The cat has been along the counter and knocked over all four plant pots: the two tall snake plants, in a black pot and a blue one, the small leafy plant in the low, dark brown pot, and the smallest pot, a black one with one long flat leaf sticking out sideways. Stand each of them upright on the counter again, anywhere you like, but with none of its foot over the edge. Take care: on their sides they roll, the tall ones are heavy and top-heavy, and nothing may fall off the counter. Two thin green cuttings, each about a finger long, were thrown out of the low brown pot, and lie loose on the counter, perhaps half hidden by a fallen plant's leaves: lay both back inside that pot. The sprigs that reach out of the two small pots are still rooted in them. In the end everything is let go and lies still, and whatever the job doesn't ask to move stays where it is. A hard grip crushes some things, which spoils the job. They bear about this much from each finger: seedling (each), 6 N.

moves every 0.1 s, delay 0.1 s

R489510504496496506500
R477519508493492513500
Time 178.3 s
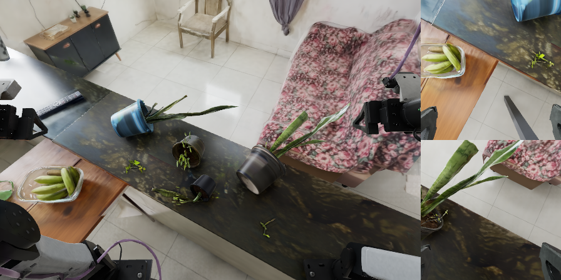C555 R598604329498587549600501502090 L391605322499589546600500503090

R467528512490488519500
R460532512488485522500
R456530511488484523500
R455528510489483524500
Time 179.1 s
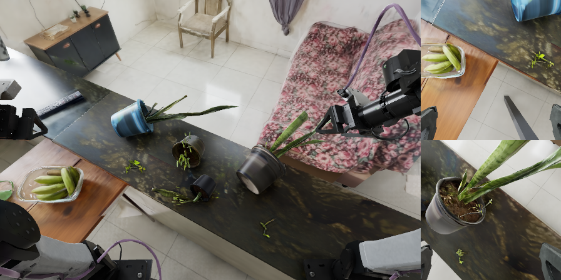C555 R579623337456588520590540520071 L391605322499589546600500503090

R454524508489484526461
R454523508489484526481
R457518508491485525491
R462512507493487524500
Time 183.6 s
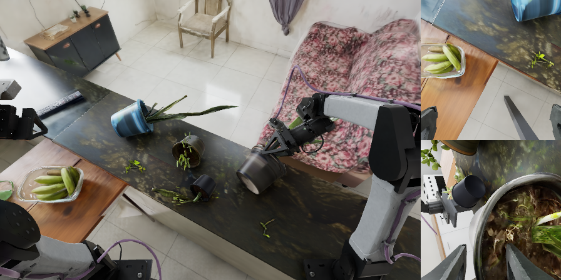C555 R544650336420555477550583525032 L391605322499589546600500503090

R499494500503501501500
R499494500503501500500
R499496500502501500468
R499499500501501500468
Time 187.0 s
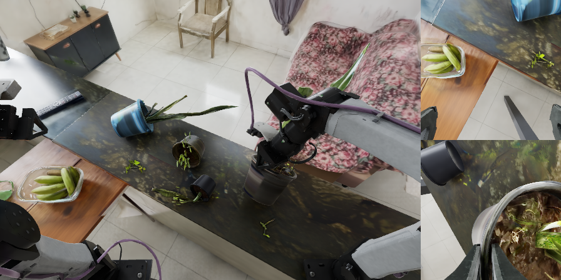C555 R534640317470595501578524557009 L391605322499589546600500503090

R478479540542505489492
R477479543544505489492
R478479545545505489492
R479481547547506489492
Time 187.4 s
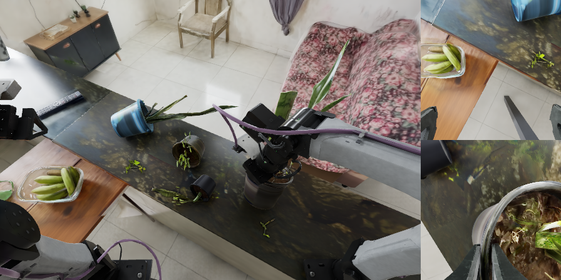C555 R530645313487598516576500565009 L391605322499589546600500503090

R480483549547507488492
R482480550546507488492
R483475552546508488492
R487472553542508493492
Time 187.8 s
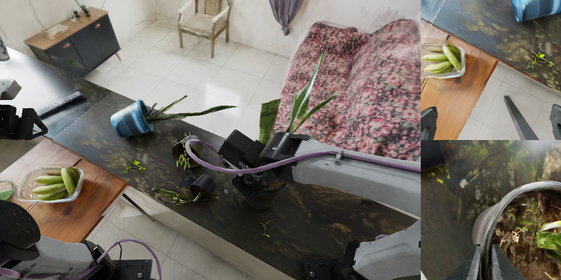C555 R526650311499595532570478568009 L391605322499589546600500503090

R491469553538508497492
R495470552534509500492
R496473550532509500492
R496476549531508500492
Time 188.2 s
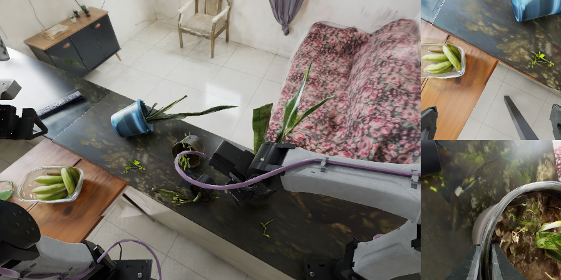C555 R525652312501592539570472566009 L391605322499589546600500503090

R495477548531507500492
R494478548531507500492
R493479548530507500492
R493482545528507500492
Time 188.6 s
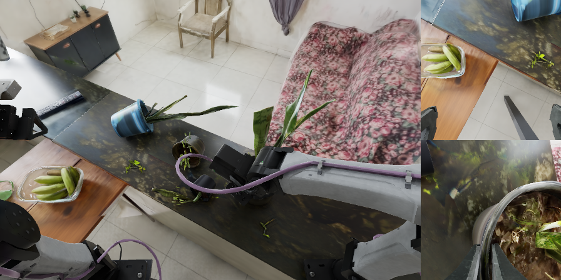C555 R526654313502591542570469564009 L391605322499589546600500503090

R493485543526506500492
R494488542525506500492
R494491540524506500492
R494494537522505500492
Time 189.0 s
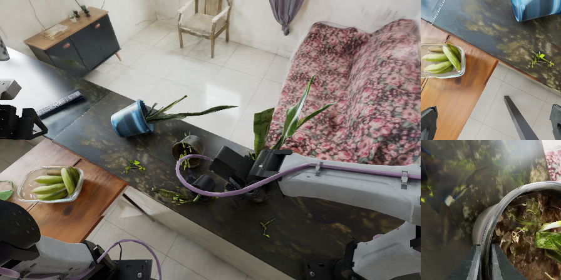C555 R526655315502588547571466562009 L391605322499589546600500503090

R493496535521505500492
R493496533519504499492
R493498530518504499492
R494501529516504499492
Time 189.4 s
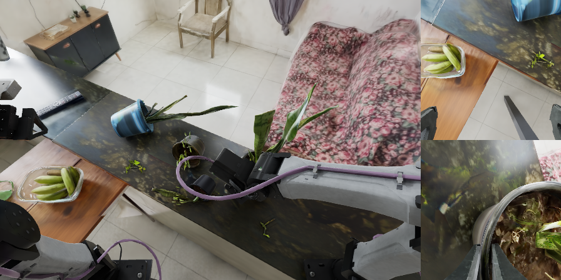C555 R525655317502586551572464559009 L391605322499589546600500503090

R494502528516504499492
R495502526515503499492
R495501525514503499492
R496500524513503498492
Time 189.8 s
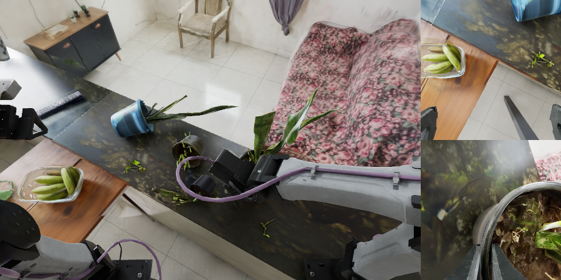C555 R525656318501584554573462557009 L391605322499589546600500503090

R496500523512503498492
R496500522511503498492
R496500522511503498492
R496499521510502498492
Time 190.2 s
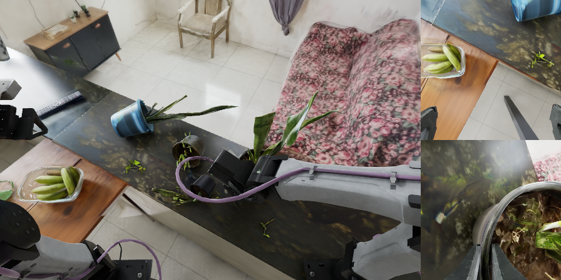C555 R524656320502583556573461556009 L391605322499589546600500503090

R498499517509502498492
R499498514508502499492
R499498513507502499492
R500498512507502499492
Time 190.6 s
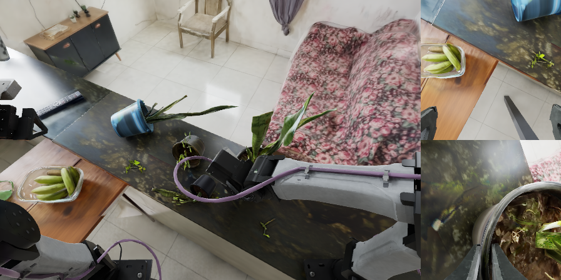C555 R524656321502582557572459556009 L391605322499589546600500503090

R500498511506503500492
R500498511506503500492
R500498511506503500492
R500499506504502500524 L509501511501499506500
R501500501501500500524 L519503522502497512500
R500500498499500501518 L522502526502497515500
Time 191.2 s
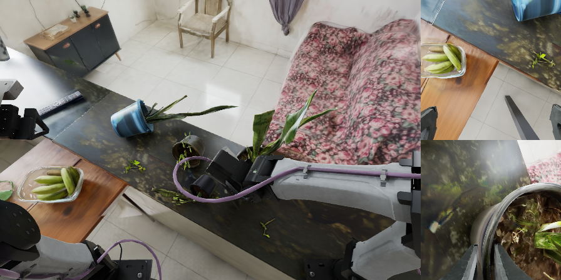C555 R524657322505581558571456555031 L395608325497590544600503501090

R498497496499500503500 L518499528505493518500
R497496497499500504500 L511498531507490520500
R496496497499500504500 L507501528506489519500
R494488493499501504500 L509501531507489519500
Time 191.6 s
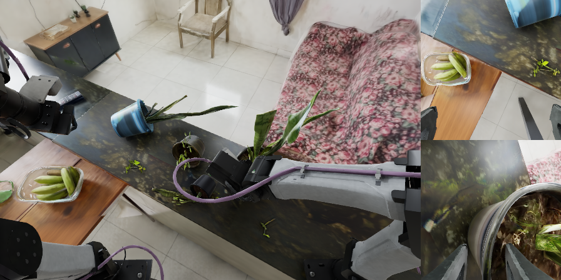C555 R525657322505581558570456556031 L406611334484588545598519499090

R492480490499501504500 L508501533508488521500
R490475489500501505500 L507503531508488520500
R489467486501502507500 L508506532507488520500
R491462482501503508500 L507509534507487520500
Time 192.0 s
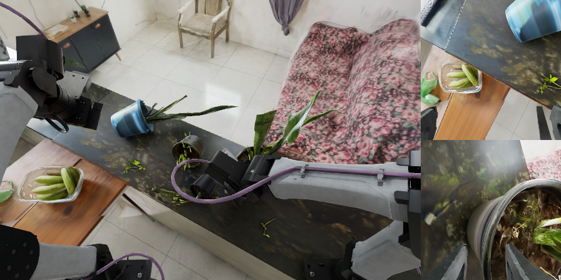C555 R524656320506582557568455558031 L413613342467581547593537502090

R494459481502505508500 L507510533507488519500
R507465477502507508500 L509511532507489519460
R520473472502510507500 L509510531508489519460
R531480468502512506500 L510510531508489520471
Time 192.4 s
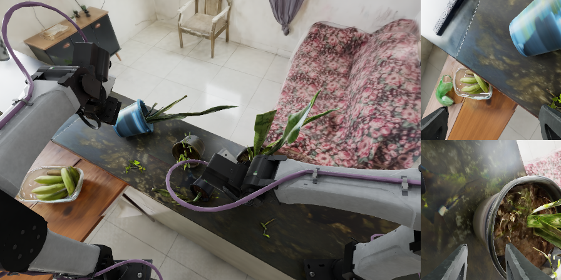C555 R525648314505582558570456556031 L419619352451573547585552507051

R526487475501510505500 L504505522507491515492
R528490476501511504500 L504505522507491515489
R531490476501512505500 L507503523508491516493
R537489471501513505500 L512507528508491518500
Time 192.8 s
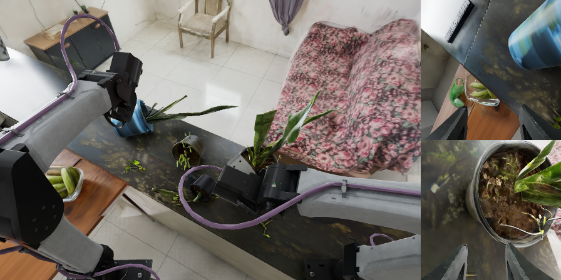C555 R534646307510581557574456551031 L423624359439565545576564512037

R529489477501511505500 L511504524507493514500
R531489479502513505500 L510502524509493514500
R535491479502514504500 L510500525510492515500
R543491475501515504500 L514504530510492518500
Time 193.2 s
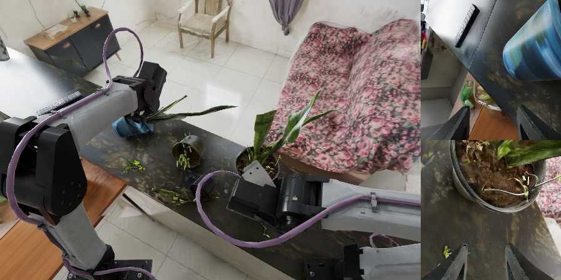C555 R543645300514581557578456544031 L428630366430555545566573514037

R534490481501513504500 L511504524508494515500
R537490484501514504500 L512507521507494515500
R540492486501516503500 L511505522508493516500
R548492484501517503500 L515508528509493518500
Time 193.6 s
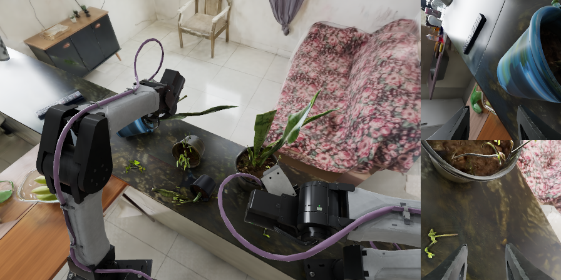C555 R554643296519581555583457535031 L435635375422544545556581518037

R538492487501514503500 L509509518506494515500
R540492491501515502500 L512512514504495516500
R543493494501517501500 L512511516504494517500
R551493495501519501500 L516513523506494518500
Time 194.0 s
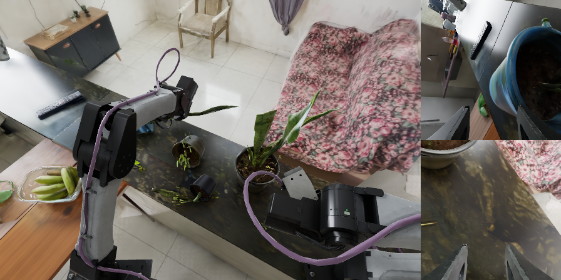C555 R565641294525581553587458524031 L439641382416533543545586523037

R539493494501515502500 L511513514504495516500
R539492497501514502540 L503506501501497512500
R541493500501515501540 L496494495501497509500
R548493503500517501539 L495488497503498507500
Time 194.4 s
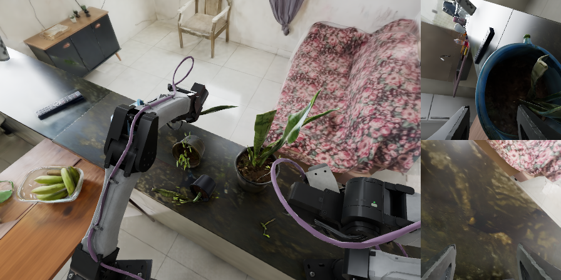C555 R577639295532581549591459508071 L444647386413525542537590524037

R535494501500511500519 L497489498503498506500
R531494505500509499510 L498490499502499505500
R531495510500508499500 L498492499502499504500
R538494516500513501500 L498496500
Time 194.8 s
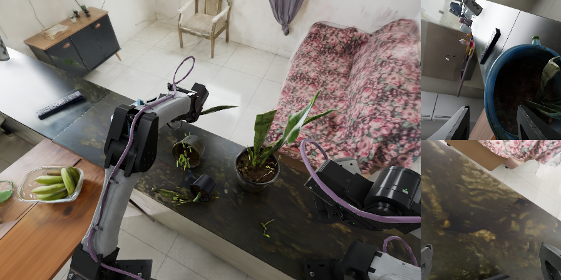C555 R590637297542581541590457493089 L443645386411521541534590526037

R524494514502507502500 L499498500
R516494521503504503500
R512493529504503504500
R519491537505509505500
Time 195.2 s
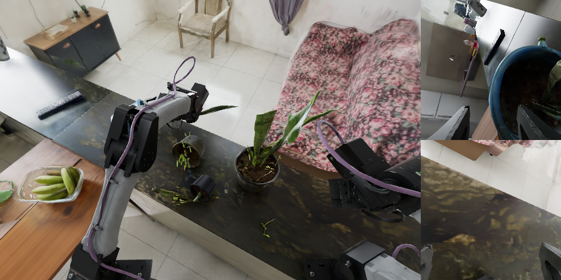C555 R602637301550581532587454482089 L443644386411519541532591527037

R510490533506505505500
R505488539508503506500
R504487542509504506500
R508485546509508506500
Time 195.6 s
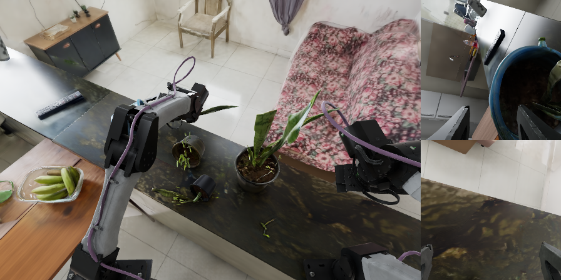C555 R607637310553581525585453476089 L443644386411519541532591527037

R505487540510506505500
R501488535510505505500
R499488530510504505500
R500487530509505504500
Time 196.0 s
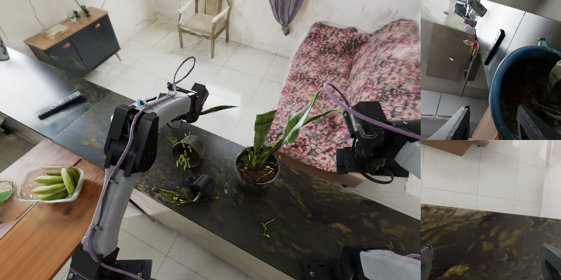C555 R610636319554581522583453471089 L443644386411519541532591527037

R499488527509505504500
R498489523509504504500
R498489519509504504500
R498489517509505504500
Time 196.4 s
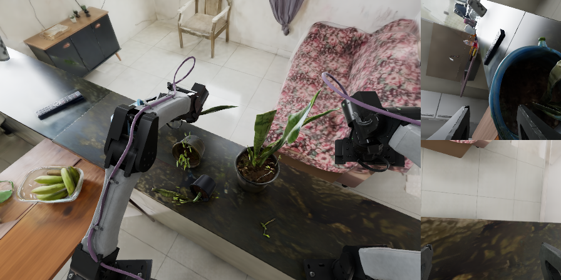C555 R611636325555581521582453469089 L443644386411519541532591527037

R498489517509505504500
R498489517509505504500
R499489516509505504500
R498489514509504504500
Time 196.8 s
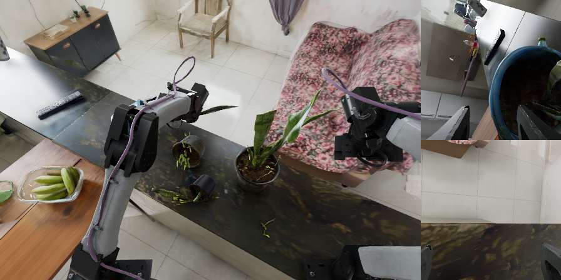C555 R612635328555581520582453467089 L443644386411519541532591527037

R496489511509504504500
R495490509509503504500
R495490508509503504500
R495490508509503504500
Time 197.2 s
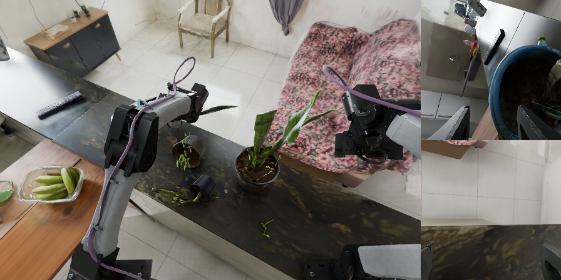C555 R613635329555581519582453467089 L443644386411519541532591527037

R495490508509503504500
R495491507508502503500
R496493505506501503500
R497495502504501502500
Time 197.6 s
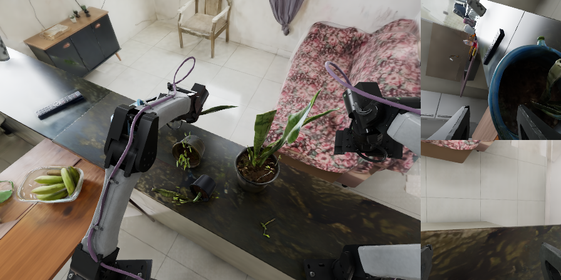C555 R612634330554581522582457462089 L443645386411519541532591527037

R499496501
R499498501
R500499500
hold
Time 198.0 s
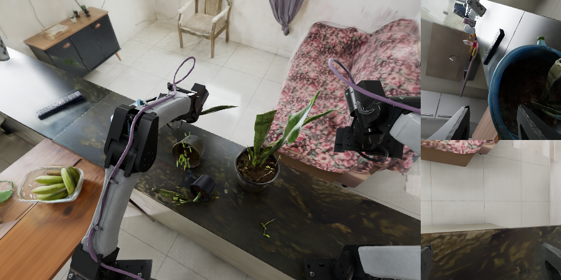C555 R612633331553582524582459460089 L443645386411519541532591527037

hold
L489502503500499500500
L480505505500498500500
L477503506500497500500
L476494508503497498500
L481488509506498498500
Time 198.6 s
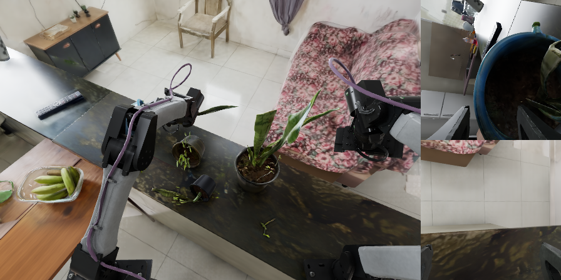C555 R612633331553582524582459460089 L437650386410520538530593523037

L485489507505499498500
L491487507506500498500
L492485507506500498500
L492485506506500498500
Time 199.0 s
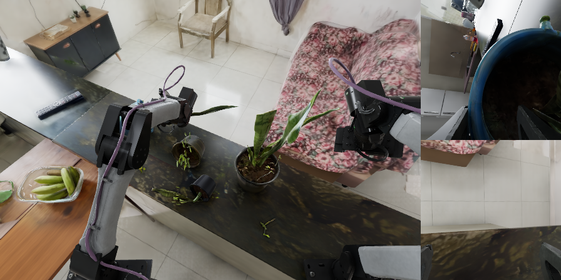C555 R612633331553582524582459460089 L433652386409520537530593522037

L490486506506500498500
L489486505506500498500
L489486505506500498500
L492485506506500497500
